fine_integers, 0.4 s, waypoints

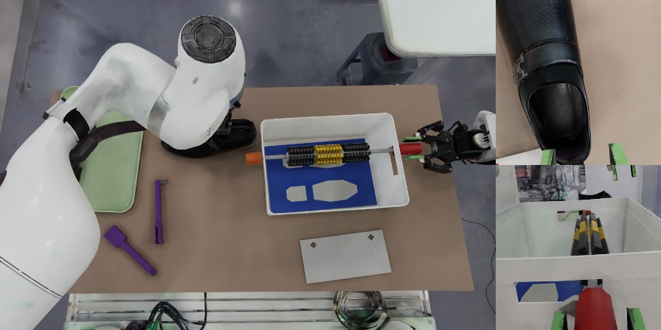R 520 -424 102, -4 100 0, 100 4 3, 44. L 591 48 187, 13 0 -99, 99 -2 13, 36. Camera 305 3 847, 23 -1 -97, -2 -100 0
52037,-42404,10209,-11693,-12441,-12031,4407,59090,4774,18658,21770,21256,1423,3609

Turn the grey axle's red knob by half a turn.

52025,-42394,10213,-11698,-12440,-12030,4366,59692,2367,18999,20627,22225,1476,3637
